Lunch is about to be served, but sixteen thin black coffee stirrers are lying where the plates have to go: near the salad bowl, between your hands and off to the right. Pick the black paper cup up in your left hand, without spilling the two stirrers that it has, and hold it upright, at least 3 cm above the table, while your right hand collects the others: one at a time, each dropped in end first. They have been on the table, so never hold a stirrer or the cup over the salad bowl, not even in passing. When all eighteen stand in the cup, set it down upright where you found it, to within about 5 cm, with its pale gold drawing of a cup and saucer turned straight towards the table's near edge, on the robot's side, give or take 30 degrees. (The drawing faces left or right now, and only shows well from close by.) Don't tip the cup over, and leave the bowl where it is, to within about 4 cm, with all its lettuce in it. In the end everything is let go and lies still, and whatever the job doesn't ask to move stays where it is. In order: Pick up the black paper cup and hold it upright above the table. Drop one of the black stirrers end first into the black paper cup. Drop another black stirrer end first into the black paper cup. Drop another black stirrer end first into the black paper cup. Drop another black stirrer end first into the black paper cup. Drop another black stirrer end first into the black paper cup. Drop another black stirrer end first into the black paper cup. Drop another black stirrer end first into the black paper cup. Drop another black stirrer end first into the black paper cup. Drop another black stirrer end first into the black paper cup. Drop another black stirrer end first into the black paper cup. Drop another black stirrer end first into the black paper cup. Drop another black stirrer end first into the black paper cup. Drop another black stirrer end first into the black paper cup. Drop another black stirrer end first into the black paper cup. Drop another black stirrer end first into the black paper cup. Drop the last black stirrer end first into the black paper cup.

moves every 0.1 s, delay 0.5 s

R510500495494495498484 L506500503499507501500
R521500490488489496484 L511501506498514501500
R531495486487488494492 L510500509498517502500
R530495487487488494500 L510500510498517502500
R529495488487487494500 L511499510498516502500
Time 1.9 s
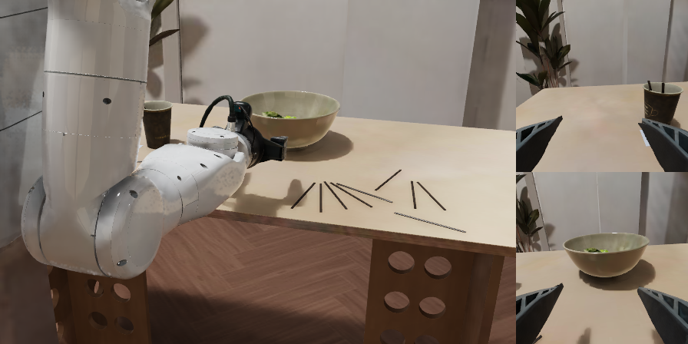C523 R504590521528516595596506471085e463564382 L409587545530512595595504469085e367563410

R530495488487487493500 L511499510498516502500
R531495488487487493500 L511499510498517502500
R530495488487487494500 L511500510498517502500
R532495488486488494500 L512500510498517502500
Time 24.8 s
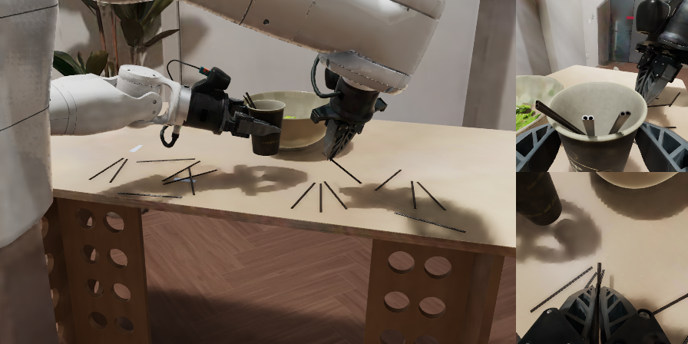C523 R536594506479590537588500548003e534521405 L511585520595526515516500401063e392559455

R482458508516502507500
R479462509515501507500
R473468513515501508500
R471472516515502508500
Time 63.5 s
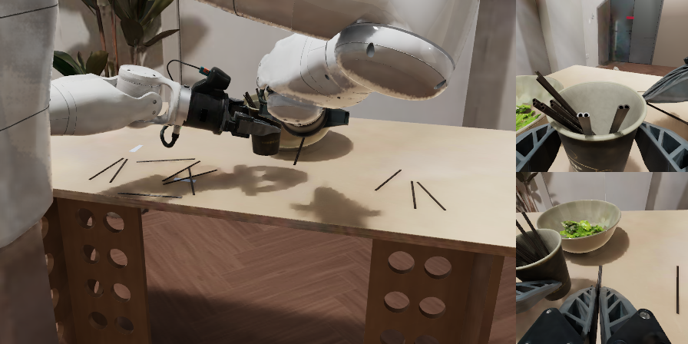C523 R524582508511552584598506483003e535515381 L511585520595526515516500401063e392559455

R491466511514489500500
R491468514515490500500
R487468517516490501500
R484472520516490502500
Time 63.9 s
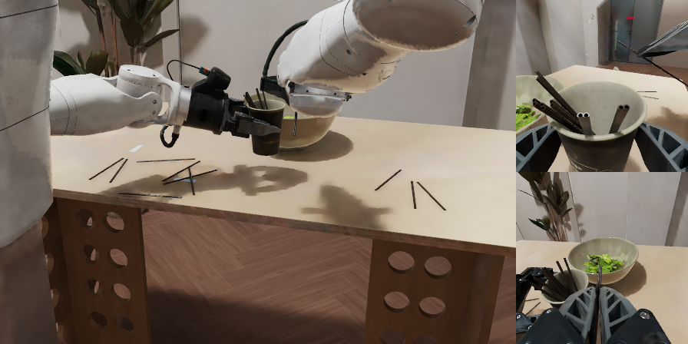C523 R521566511496533594600509501003e537505380 L511585520595526515516500401063e392559455

R482474523516490502500
R480479525515491502500
R479483526514491502500
R483501519511493502500e482544522
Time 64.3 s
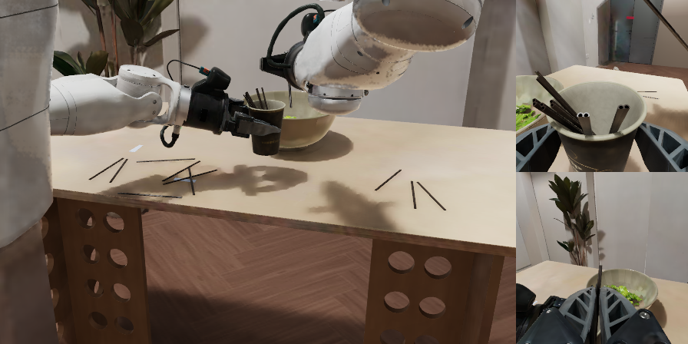C523 R516552516480512597598506519003e536507380 L511585520595526515516500401063e392559455

R488516512508495502500e481538519
R494526504503498502500
R498525500
R499522498
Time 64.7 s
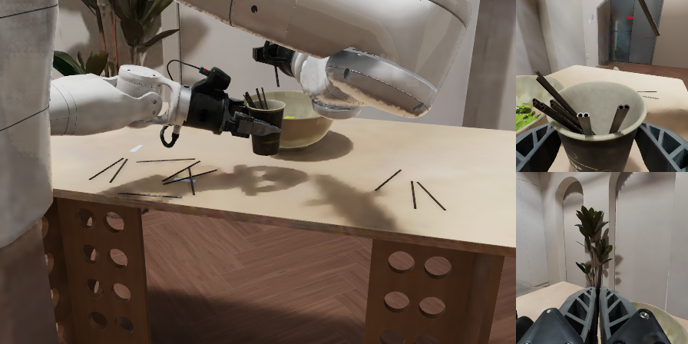C523 R508543524466492594594502534003e533523385 L511585520595526515516500401063e392559455

R498515498
R498512498
R498511498
R498513498
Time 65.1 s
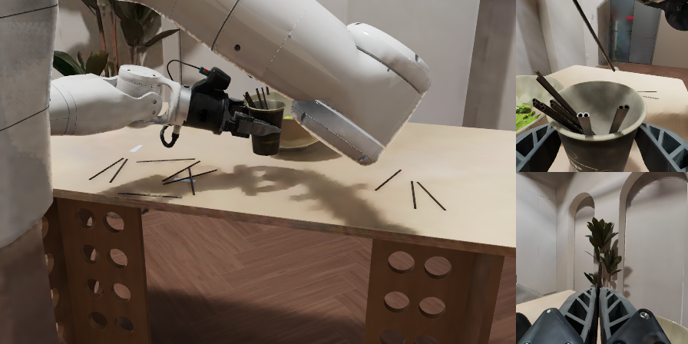C523 R505549528461483590592499540003e527535391 L511585520595526515516500401063e392559455

R498511499
R499510499
R498508499
R498502499500500500513
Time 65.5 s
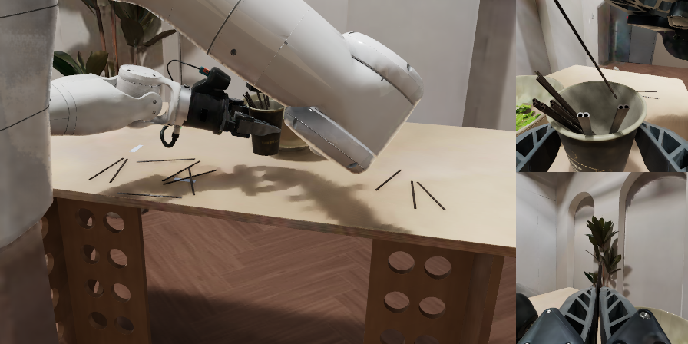C523 R505554527461483590592499540003e525537392 L511585520595526515516500401063e392559455

R498497500500499500513
R499497500500499500508
R500498500
hold
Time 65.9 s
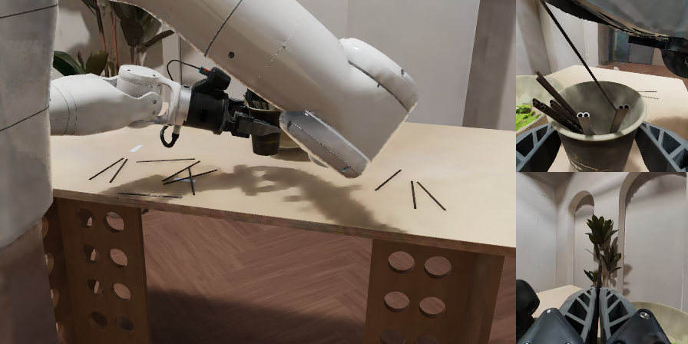C523 R505557526461483590592500540003e524538392 L511585520595526515516500401063e392559455

hold
hold
R513497500495505501500
R526494499490509501500
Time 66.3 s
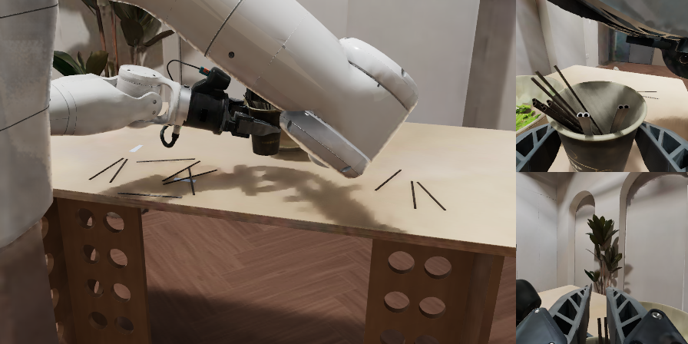C523 R504557526460483590592500540015e525538392 L511585520595526515516500401063e392559455

R532495497488510500500
R533500497487510500500
R532507497487511501500
R531511497487511501500
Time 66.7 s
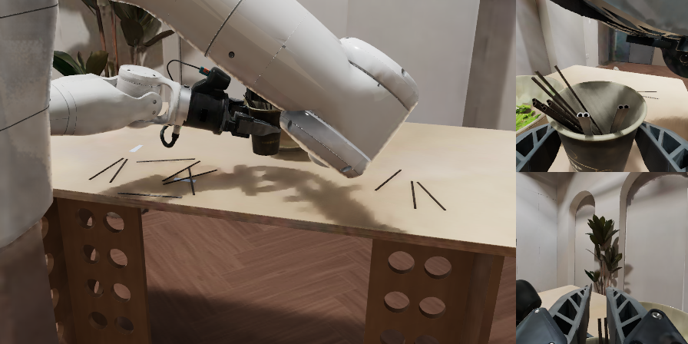C523 R505557526462484591592501539015e525537391 L511585520595526515516500401063e392559455

R528516497487510501500
R528516497487511500500
R527518498487511501500
R526518498488510501500e500501500
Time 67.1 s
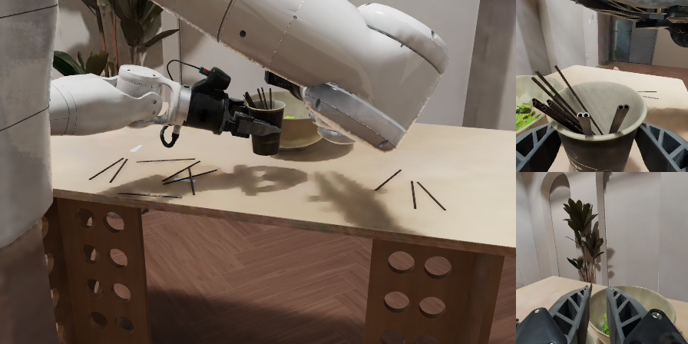C523 R518556526476500597597508524015e530529386 L511585520595526515516500401063e392559455

R527519499489510501500
R526520499489511501500
R525521499488511501500
R524520500489510501500
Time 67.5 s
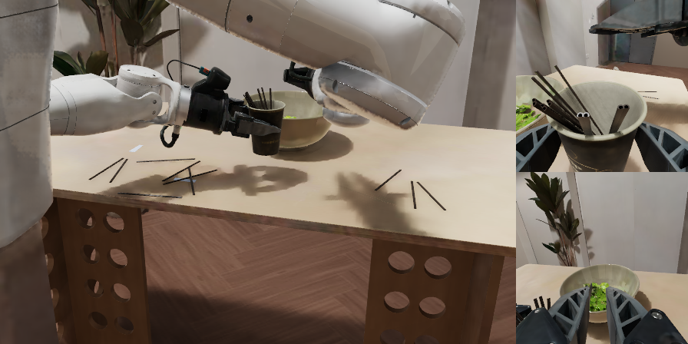C523 R530563525492519598599513506015e532524384 L511585520595526515516500401063e392559455

R524520500489510501500
R524521500489510502500
R524519501489510502500
R525520501489511501500
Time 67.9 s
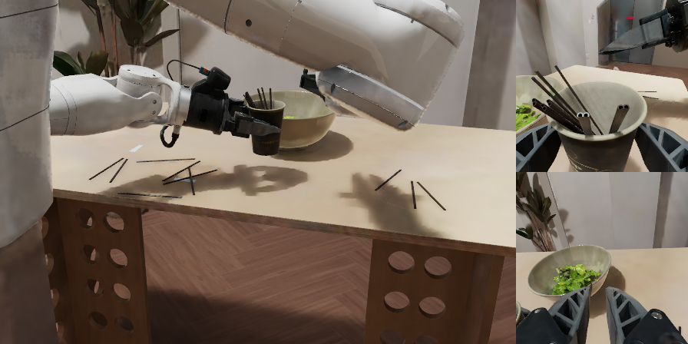C523 R542572524506536593598514488015e532525386 L511585520595526515516500401063e392559455

R524519502489511501500
R522520502489510502500
R522520503490510502500
R522521503490510501500
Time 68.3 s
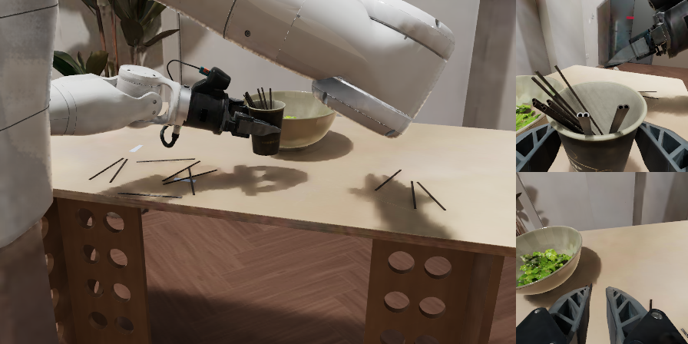C523 R552581523518552584595512472015e531528390 L511585520595526515516500401063e392559455

R511512503495505501500
R508510504496504501500
R511516501494505501500
R510517501494505501500
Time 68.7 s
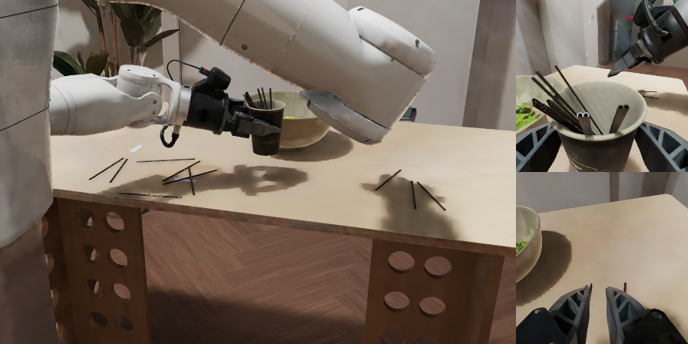C523 R563590522529566570590507456015e529532398 L511585520595526515516500401063e392559455

R505508502497503500500
R503507502
R502510501499501500500
R501512500
